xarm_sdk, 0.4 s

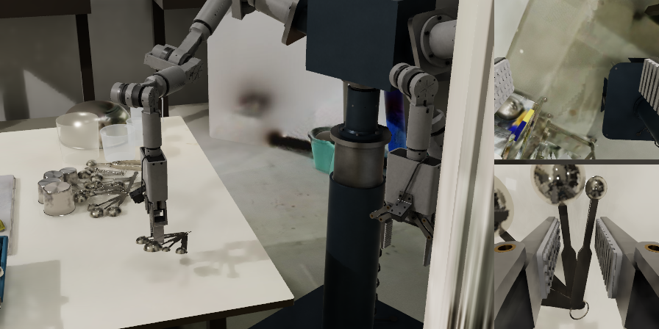R 610 -99 74, 1 0 -100, -43 -90 0, 25. L 430 439 175, 2 1 -100, 3 -100 -1, 81. Base. Camera 1411 1038 838, -63 -66 -40, -72 69 0
right.set_servo_cartesian([610.5, -98.5, 74.1, 180.0, -0.4, -25.5])
right.set_gripper_position(260)
left.set_servo_cartesian([429.8, 439.3, 175.3, -179.3, -1.4, 1.9])
left.set_gripper_position(850)
base.move(0.0, 0.0, 0.0)

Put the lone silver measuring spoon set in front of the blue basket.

right.set_servo_cartesian([613.0, -97.5, 66.7, 180.2, -0.7, -25.5])
right.set_gripper_position(215)
left.set_servo_cartesian([429.9, 439.2, 175.4, -179.2, -1.3, 1.9])
